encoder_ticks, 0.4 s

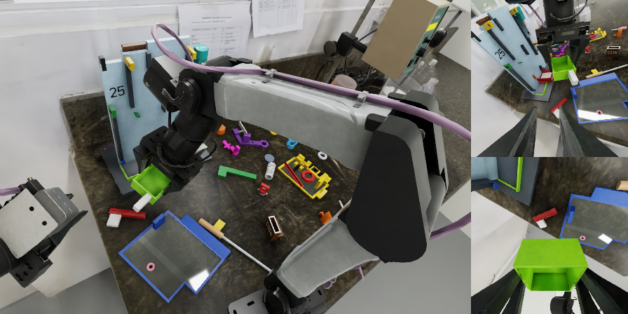R joints 23 87 69 -59 -19 78, 265 -58 168, 7 38 -92, -79 -55 -28, 53. L joints -15 35 24 -15 35 40, 214 75 219, 57 -74 -36, -82 -44 -38, 26. Camera -34 6 597, 54 -41 -74, -41 -89 20
2310,3039,2836,1374,1833,2937,53,1878,2445,2321,1873,2443,2498,26

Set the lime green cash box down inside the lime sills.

2385,3003,2874,1429,1881,3112,12,1886,2427,2352,1823,2459,2549,25
